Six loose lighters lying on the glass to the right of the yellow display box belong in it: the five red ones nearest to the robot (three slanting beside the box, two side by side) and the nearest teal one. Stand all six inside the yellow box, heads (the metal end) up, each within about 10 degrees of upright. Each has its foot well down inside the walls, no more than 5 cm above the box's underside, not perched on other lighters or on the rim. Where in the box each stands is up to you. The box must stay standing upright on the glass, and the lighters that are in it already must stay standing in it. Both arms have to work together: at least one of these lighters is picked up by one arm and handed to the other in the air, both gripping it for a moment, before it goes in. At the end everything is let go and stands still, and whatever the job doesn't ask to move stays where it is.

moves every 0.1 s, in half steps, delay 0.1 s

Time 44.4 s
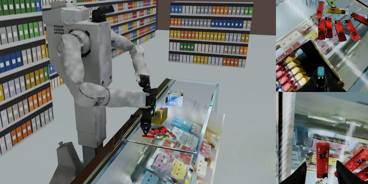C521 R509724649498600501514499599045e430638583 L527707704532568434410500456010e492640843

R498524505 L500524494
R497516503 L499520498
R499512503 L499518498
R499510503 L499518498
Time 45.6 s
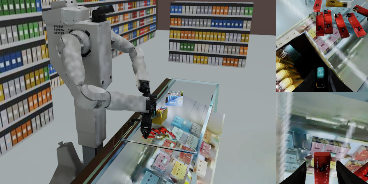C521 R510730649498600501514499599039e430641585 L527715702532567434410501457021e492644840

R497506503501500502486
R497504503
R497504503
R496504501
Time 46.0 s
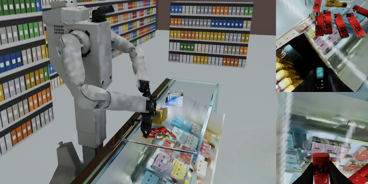C521 R510731649498600501514499599023e430641585 L527715702532567433410501457021e492644840

R496504501500500500507
R496504501
R496504501
R496504501
R496504501
R497502503
R496476501500500500505 L499486503
R496450501 L498472505
R503434503497500491500 L497448510
R516428496490502478500 L499436520
R520430508486502467500 L505438513500506504510
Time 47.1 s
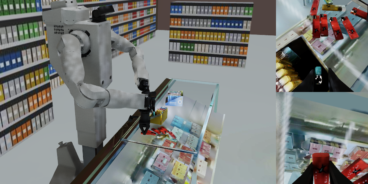C521 R508724651500600501514499599023e429639583 L524710703531567433410499457021e492642841

R514436520486502462500 L508450504498514511510
R514444533485500461500 L515458494495520517506
R514452538486500462500 L521460492492524520500
R514458544486502462500e495530517 L527462488493524522500
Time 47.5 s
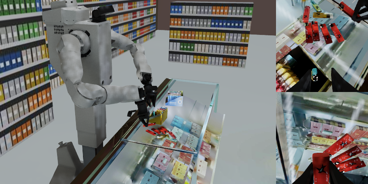C521 R512713656526596490516506599023e427638582 L523700702515567427406488469030e494636844

R514462550486502462500e500538523 L531466486493524522500
R510468560489500464500 L529466481491526522500e524502474
R511468560489500464500 L526468473492526524500e528510466
R517468558486500462500 L522472468492526524500
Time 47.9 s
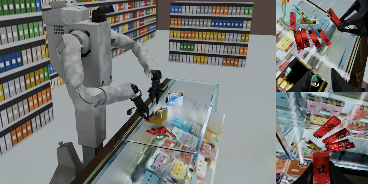C521 R514707664550584480519511597023e427645586 L528694700489563423405470488030e498634841

R519468557485502461500e515552546 L516478468492526524500
R513476553491500471500e508552544 L523476464491526522500
R502488546496500484500 L523476464493526522500
R505490530497500491500 L519482459493526522500
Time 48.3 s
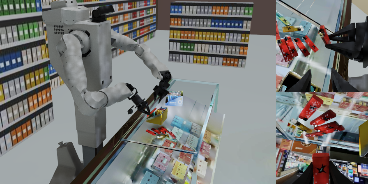C521 R517703675567570474522515596023e430653593 L530689694463553424413452509030e505636832

R516480515496502489500 L516482458491526522500
R512484508497502492500e495520517 L512490468495516515500
R507488502e488520513 L504496471497512510500
R502496499 L495496474497512510500
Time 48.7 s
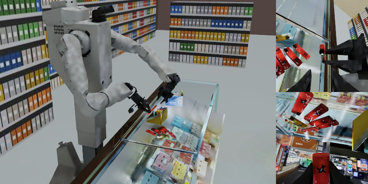C521 R518700678571565473523515596023e431656597 L532686688445543428422442524030e512638820

L501504478498510507500
R506492498 L497500480498506505500
R505490496 L494500483
R505492496499500496500e492508503 L493504488
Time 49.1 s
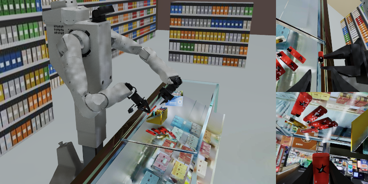C521 R518701679570566473523515596023e429658598 L532687685440539431427438529030e514640815

R506492498e491508503 L491506488
R501496497 L489506487
L487506488
L490504491
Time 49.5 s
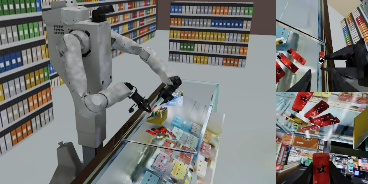C521 R519700678571564472524515596023e429659598 L531687683440540431426439529030e514640814

L493504494
L497502497
hold
hold
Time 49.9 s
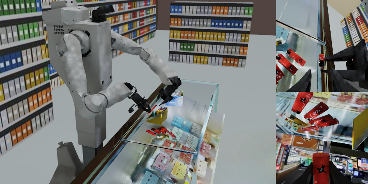C521 R518700678571565472524515596023e428659598 L530688683440540431427439529030e514641814

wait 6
L489508493
L479516484
L470520477498500501500
L468518476
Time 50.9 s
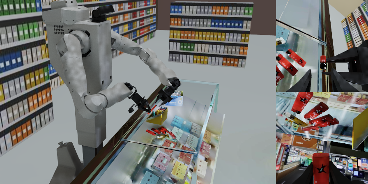C521 R518700678571564472524515596023e428659598 L528690681440540431426439528030e514642813

L472514476496498501500
L479510478
L486506486498500501470
L493500494498500501470
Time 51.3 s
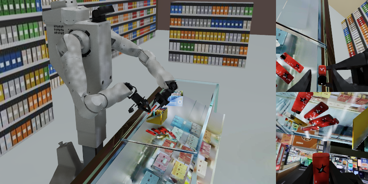C521 R518700678571564472524515596023e428659598 L523693677441539430426439528023e513645811

Re494510507 L499498498498500501483
Re492510507 L502498499500500500491
L502498499500500500491
R499502503 L501498497500500500491
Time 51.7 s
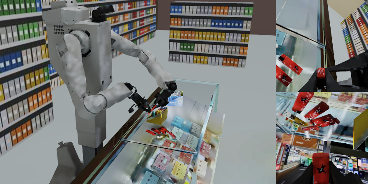C521 R519700678571564472524516596023e427660599 L523693676440539430427439529010e512646810

R501500502500500500518
R501500502500500500518
R500500500500502500513
hold
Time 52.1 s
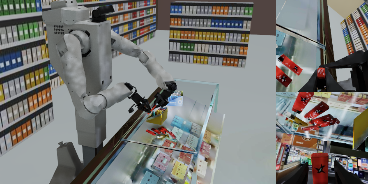C521 R519700678571564472524516596039e427660599 L522693676440538430427439529010e513646810

R487488505
R474478512
R470480500505504507500 L507494502
R472490483512510515500e475506494 L511488500
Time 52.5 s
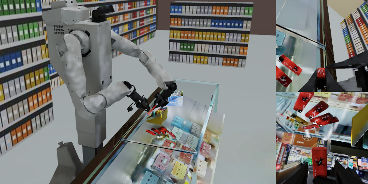C521 R516698680571565472524515596040e426661599 L522693676440538430427439529010e512645811

R479496465517518522500e471504491 L516482520502492493491
R478506457519520527500 L519478540503484486491
R481520465519520529500 L508482563508478480491
R491522465519520527500 L502498576513472476491
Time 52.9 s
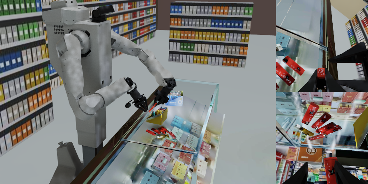C521 R512697675556579475533507594040e423661598 L525689678448543426420444524010e511643816

R499524468520522527500 L487506575513472476491e446482597
R502528470520522527500 L474504569511474479491e443484589
R505532473519522527500 L474508567511474479491
R506536476519520529500e515488494 L472510568511474479491
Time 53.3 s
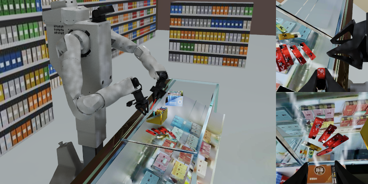C521 R511701670537591481545500589040e423660597 L524688690473556422409459503010e502639833

R508536480519522529500e521484492 L474508567511474477491
R515528482520522527500 L474506563510474475491
R519526482520522525500 L473512561510474475491
R515530488520520525500 L473518559511474477491
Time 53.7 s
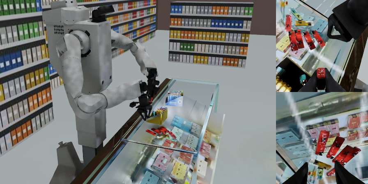C521 R512708666515598491558498581040e425658596 L520690701499564423405476482010e493634845

R511536494520520527500e522490501 L474530550511472477491
R505536496520518527500e523486498 L477540541509474478491
R509520490510512516500 L479532523506486487491
R516508490507508508500 L488528507504492494491
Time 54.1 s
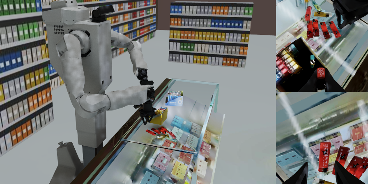C521 R512716665496600505568499573040e428658597 L517696710523568430407494463010e487632851

R507512502507506508500 L503524497504492492491
R503518503507506508500e515486494 L504524492501492491491e489532487
R501516502505504507500e516480490 L495524491500494496491e488532490
R504506494502504506500 L492524496501496497491
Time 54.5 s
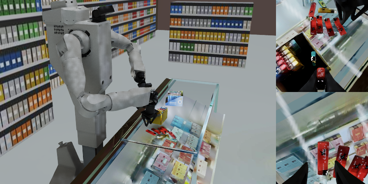C521 R514718666492599510571499570040e430657597 L517699710530567432409500459010e485636850

R512502487 L497518497
R505510492 L505514496
R499516498e505488492 L505514496
R499518498e507486491 L502514493
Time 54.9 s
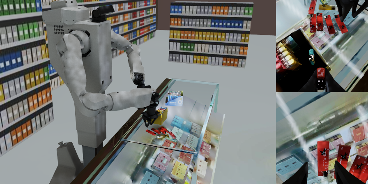C521 R515720665491599511573499569040e432655597 L517703709532567434410501457010e484639849

R499508496 L500510496
R507496491 L499504498
R506494493
R504498494
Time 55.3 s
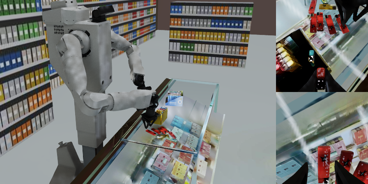C521 R514722666490599511572500569040e433654596 L517704709532567433410501457010e484640848

R502500495
R501500497
R501500497
hold
R500512504 L503514486
R499524509500498500500 L509526473501498502491
R494530513 L507536474
R487530517 L501534480
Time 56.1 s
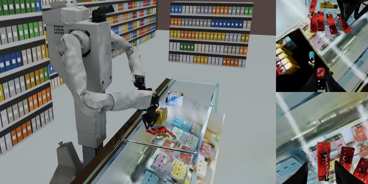C521 R515723664491599510573500568040e433654596 L518707707533567434410501456010e485642847

R485526518 L499528492
R492520512 L501526497
R496514508e506496498 L501522497
R498512507e508494497 L499518496
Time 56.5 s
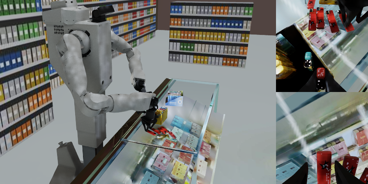C521 R514728666490599511573500569040e432656597 L519713705533568434410501456010e485646844

R498508505 L497514497
R503506503 L499512498
R501508504 L499514498
R500506506 L499510496
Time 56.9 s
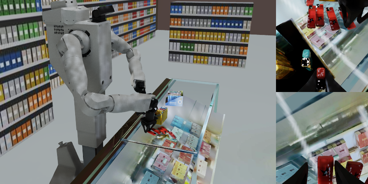C521 R513730666490599510572500569040e433655597 L519716705533568434410501456010e484647843

R498506507 L499504496501500502514
R498508507 L499500498501500502513
R498508507502498499479 L499500498501500502511
R498506507502498499479
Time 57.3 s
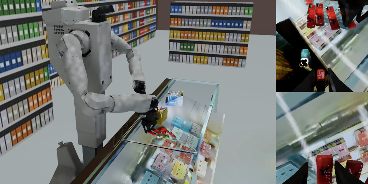C521 R514730666491599511573500569035e433655597 L519717705533568434410501456020e484648843

R495506508500498500488
R494506507
R496504506
R494504507
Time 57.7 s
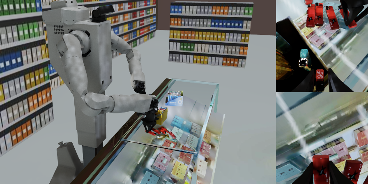C521 R514731666491599511573499569023e433656597 L518717705532568434410500456021e484648843

R494504507501498502506
R496504506
R496504506
R497504503
R496504500
R497504499
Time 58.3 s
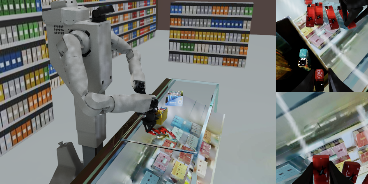C521 R514731667491599511572499569023e433656597 L518717705532568434410500456021e484648843

R497502499
R497476499 L499486503
R497450499 L498472505
R502444499495496493500 L498448511
R512450493489492483500 L499434520
R516456492483486477500 L507436514499506503510
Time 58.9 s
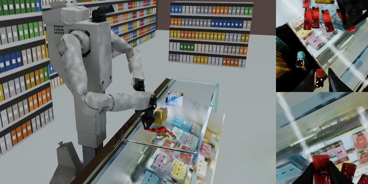C521 R512725668492599509570499571023e433654596 L516711705531568434410498457021e485646844

R510458498480482475500 L511446502495514510510
R507460502480480475500 L523456494494522517506
R510456503482480475500 L533458490492524520500
R513456500480482473500e513470484 L542462487493524522500
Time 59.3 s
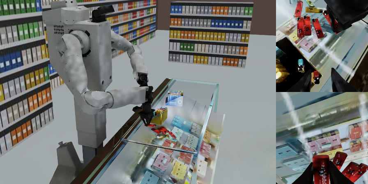C521 R513719669507600496560499580023e434652594 L516701704514568428406486469029e488640846

R513458501480482473500e516470486 L542462482493524522500
R515456505480482473500 L541466478493524522500e532504471
R518454508481482473500 L538466471491526521500e535512462
R515458512481482473500 L534472466489526523500
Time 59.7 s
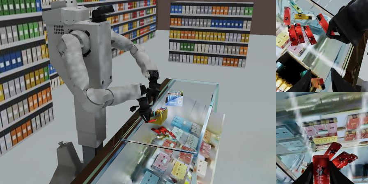C521 R514714670525595484548502588023e436648592 L522694701488564424406469488029e494638842

R513462517482480475500 L533478469491526522500
R511462519482480475500 L538476465491526522500
R515462522481480473500 L537474463491526522500
R515464524480480473500 L536478459491526522500
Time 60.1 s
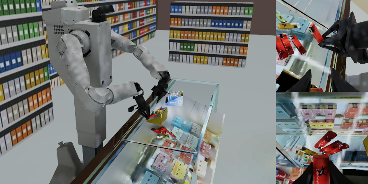C521 R515709672544587476536507593023e437647592 L527690695462554425413451509030e502640832

R513468523483482477500e499520515 L530480459491524521500
R511474517490488484500e488526513 L521490471495514510500
R505484513495494491500 L511494472496510508500
R498492511493494494500 L504498475496512508500
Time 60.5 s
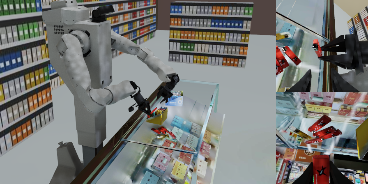C521 R517704676558577473528513595023e437650594 L532686689445544429423441523030e510642820

R509482512495494491500 L509506478498510507500
R510482509497496492500e489520510 L502502478498508505500
R510482505498498494500e484522510 L498498482
R501492504 L495502487
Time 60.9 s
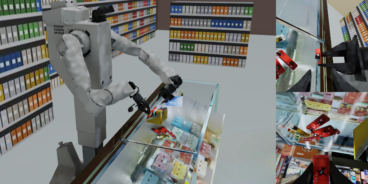C521 R518703677562574472525515596023e436652596 L532687685438540432428437529030e512643814

R496500506500498500500 L492508490
R504490505 L490510489
R506488504499498496500e491512505 L488508490
R507488502e491512505 L492508495e504494500
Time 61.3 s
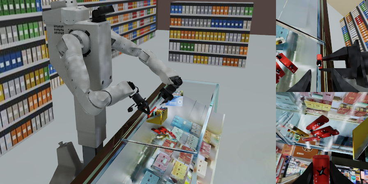C521 R517703678562574472524516596023e434654597 L531687683439540432427438529030e513644813

R503492501 L493506498e503492503
R501494502
R504490499 L508494499
R506490498 L506496500
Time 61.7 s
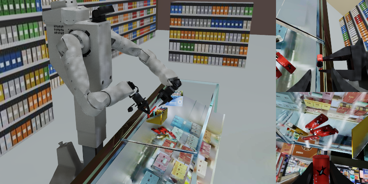C521 R517703678562573473524516596023e433655597 L529689683438540433428437529030e513644812

R504494499 L505498502
hold
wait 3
L491508493
L482518485
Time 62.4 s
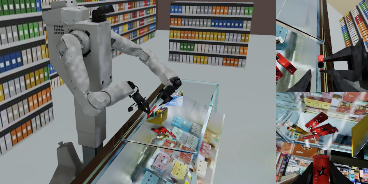C521 R517702678562573473524516596023e434655597 L530689682438540432427438529030e513644812

L473522480498498501500
L468522476
L465520475
Re491510505 L471516474
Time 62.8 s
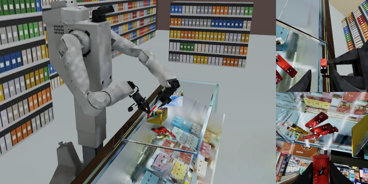C521 R517702678562573473524516596023e433655597 L527692679440541431426439528030e512646811

Re491512505 L480510482499500503470
R498504501 L486504490499500503470
R492508503 L490504497499500503483
R497504503 L496506500500500500491
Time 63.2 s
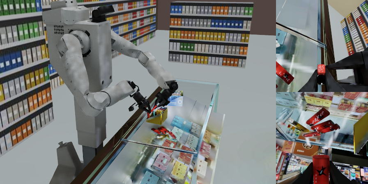C521 R518701678563572472525516596023e433656598 L524693676440539431427438529010e511647810

R499502503 L497504499500500500491
L497502497500500500491
R499502503500500500517 L497502499
R499500503500500500517
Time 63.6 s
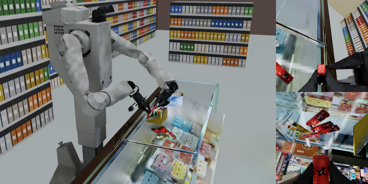C521 R518702678563573472525516596025e433656598 L524694676440539431427438528010e511648810

R500498500500500500512
hold
R491484505
R480474509
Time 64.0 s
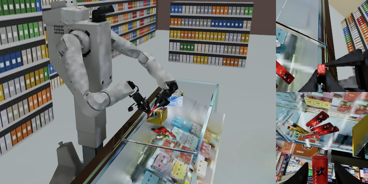C521 R517702678562573472524516596039e432657598 L524694676440540430426438528010e511648810

R475476496506506504500 L504494499
R478484480512512510500 L510488498
R490494461517522517500 L517484522504492492491
R496504455517526522500 L522478541505486485491
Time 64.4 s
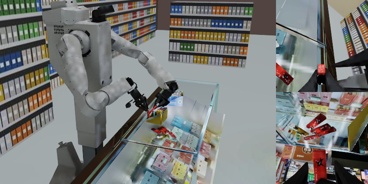C521 R513698679557578475527511596039e431656597 L524693676440540430426439528010e511647811

R508516463519526523500 L514482567508478480491
R516522473519524523500 L515498580511472477491
R520528478519524523500 L495510585513472478491
R522528485521524522500 L486510578513472478491
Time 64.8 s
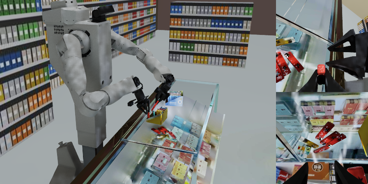C521 R514701672539589477542505591039e431655596 L528688685459551424414451514010e506642824

R525528493523524521500e523492504 L485506574513472476491
R523528494521524522500e527488505 L487506575513472476491
R528524490518524521500 L485510576511472477491
R531520491518526519500 L485512574511472477491
